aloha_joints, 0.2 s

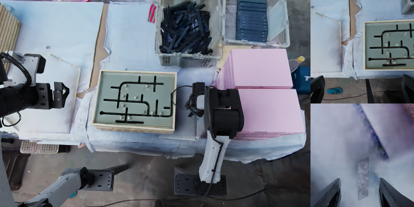R joints 0 136 59 -3 7 35, 368 -250 45, 18 -12 -98, -58 -82 -1, 49. L joints 12 76 99 -83 6 12, 275 271 518, 50 0 -87, -2 -100 -1, 98. Camera 103 -48 1006, 28 2 -96, 4 -100 -1
[0.215, 1.328, 1.720, -1.454, 0.110, 0.211, 1.00, -0.006, 2.369, 1.031, -0.048, 0.114, 0.605, 0.50]

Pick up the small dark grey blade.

[0.215, 1.328, 1.720, -1.454, 0.110, 0.211, 1.00, -0.008, 2.395, 1.034, -0.024, 0.114, 0.605, 0.49]
